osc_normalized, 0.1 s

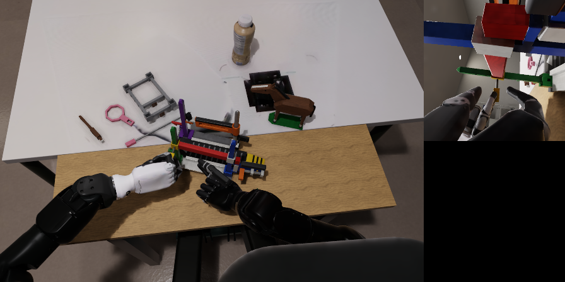R 433 70 113, 76 64 14, 14 5 -99, 33, tips -1 90 172, -2 142 179, -14 100 120, -32 100 120, -50 102 118. L 452 143 118, 83 -30 -47, -33 -94 3, 10, tips -1 106 161, -4 137 172, 7 102 116, 26 106 115, 44 111 111. Camera 117 64 872, 44 -3 -90, -8 -100 0

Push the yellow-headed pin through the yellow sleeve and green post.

[0.000, 0.000, 0.000, 0.000, 0.000, 0.000, 0.21, 0.000, 0.000, 0.000, 0.000, 0.000, 0.000, 0.000, 0.000, 0.000, 0.000, 0.000, 0.000, 0.000, 0.000, 0.000, 0.001, 0.003, 0.002, 0.000, 0.000, 0.000, 1.00, 0.000, 0.000, 0.000, 0.000, 0.000, 0.000, 0.000, 0.000, 0.000, 0.000, 0.000, 0.000, 0.000, 0.000, 0.000]
